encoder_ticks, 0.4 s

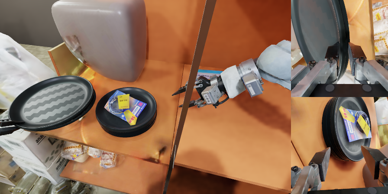R joints -55 -44 41 99 61 30 -52, 457 -190 158, 47 63 -61, 52 36 77, 49. L joints 79 23 -73 -81 -41 -36 70, 515 304 170, 52 -61 -59, -38 45 -81, 13. Camera 115 66 519, 71 -27 -64, -36 -93 0
1418,1543,2510,3178,2747,2393,1453,49,2944,2309,1216,1126,1579,1633,2847,13

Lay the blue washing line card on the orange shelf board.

1404,1551,2528,3174,2749,2391,1443,50,2944,2309,1215,1127,1577,1632,2846,0
